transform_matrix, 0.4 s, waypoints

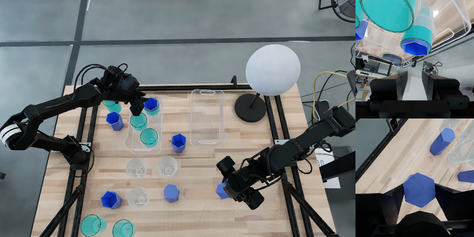R -156 -167 153, -17 34 -93, 81 58 7, 55. L 217 160 187, 28 -72 -64, 87 47 -15, 26. Camera -285 20 1018, 43 0 -90, -1 -100 -1
right matrix: -0.565 0.808 -0.165 -0.156 0.737 0.585 0.339 -0.167 0.371 0.070 -0.926 0.153; gripper: 0.055
left matrix: -0.409 0.869 0.279 0.217 0.511 0.471 -0.719 0.160 -0.756 -0.151 -0.636 0.187; gripper: 0.026

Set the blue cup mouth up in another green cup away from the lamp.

right matrix: -0.567 0.822 -0.052 -0.099 0.556 0.428 0.713 -0.126 0.608 0.375 -0.699 0.222; gripper: 0.014
left matrix: -0.492 0.850 0.191 0.161 0.239 0.342 -0.909 0.145 -0.837 -0.401 -0.372 0.225
